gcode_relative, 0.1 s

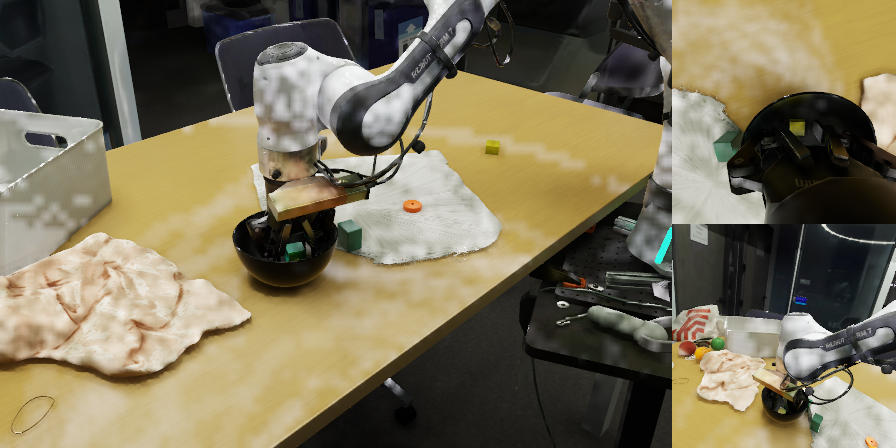R 548 433 24, 0 0 -100, 63 78 -1, 53. Camera 122 1175 606, 37 -78 -51, -90 -43 0

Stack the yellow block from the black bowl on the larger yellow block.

G91 G1 X0.0 Y0.0 Z0.0 A0.0 B0.0 C0.0 S53.5
